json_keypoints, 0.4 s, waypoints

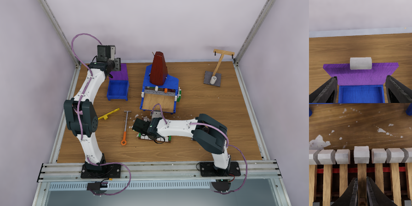R 231 18 44, 53 -8 -84, -15 -99 0, 9. L 548 254 218, 75 -2 -66, -3 -100 0, 55. Camera -146 26 968, 50 0 -87, -1 -100 -1
{"right": {"points": [166.8, 27.5, 145.4, 233.0, 32.6, 44.3, 228.7, 3.6, 44.3]}, "left": {"points": [458.0, 257.4, 297.2, 546.5, 217.0, 217.5, 549.1, 291.9, 217.6]}}

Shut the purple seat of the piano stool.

{"right": {"points": [166.9, 28.0, 144.9, 231.3, 27.4, 43.1, 228.3, 7.7, 43.3]}, "left": {"points": [458.5, 257.1, 297.1, 547.1, 216.5, 217.5, 549.3, 292.0, 217.3]}}
